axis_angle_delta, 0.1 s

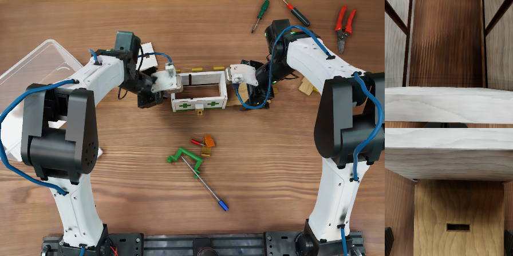R 410 -121 21, -6 47 -88, 100 7 -3, 93. L 404 93 19, 3 -57 -82, -100 -6 0, 0. Camera 62 27 786, 31 0 -95, -2 -100 0

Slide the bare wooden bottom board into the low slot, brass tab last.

right position: 0.9 -2.3 1.8; rotation: -0.62 -0.76 -0.20 2.4; gripper: 9.3
